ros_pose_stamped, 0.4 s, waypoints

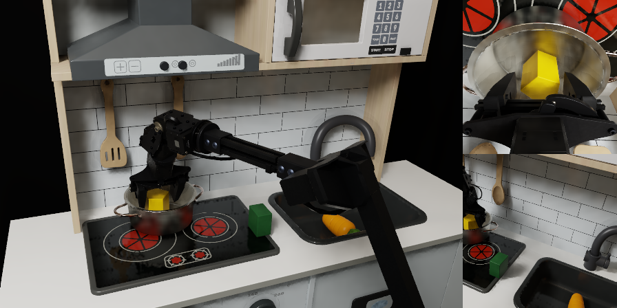R 444 182 110, 38 4 -92, -7 100 1, 53. Camera -190 334 467, 84 -38 -39, -40 -92 3
pose: {position: {x: 0.4443, y: 0.1815, z: 0.1095}, orientation: {x: -0.033, y: 0.980, z: 0.011, w: 0.196}}
gripper: {position: 0.0526}

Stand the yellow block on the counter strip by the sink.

pose: {position: {x: 0.4458, y: 0.1803, z: 0.1012}, orientation: {x: -0.033, y: 0.981, z: 0.006, w: 0.189}}
gripper: {position: 0.0525}
